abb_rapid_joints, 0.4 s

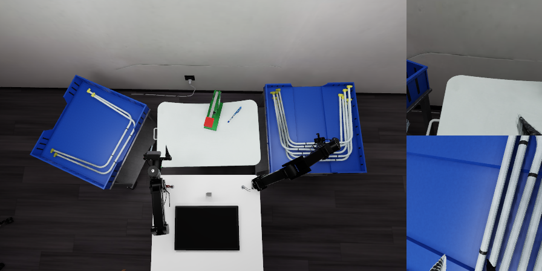R joints -64 116 80 -23 -16 20, 250 -725 131, 43 -34 -84, -90 -25 -36, 33. L joints 6 -2 1 -7 9 -4, 244 295 224, 98 -7 -17, -6 -100 6, 88. Camera 6 3 1712, 20 1 -98, -3 -100 -2
T_ROB_R: MoveAbsJ [-63.7,116.0,80.3,-23.3,-15.8,19.6], vmax, fine, tool0;
T_ROB_R: g_MoveTo 32.8;
T_ROB_L: MoveAbsJ [5.6,-1.6,1.0,-6.6,9.3,-4.0], vmax, fine, tool0;
T_ROB_L: g_MoveTo 87.8;

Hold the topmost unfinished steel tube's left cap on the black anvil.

T_ROB_R: MoveAbsJ [-64.9,136.5,113.0,-44.2,-10.2,26.6], vmax, fine, tool0;
T_ROB_R: g_MoveTo 23.7;
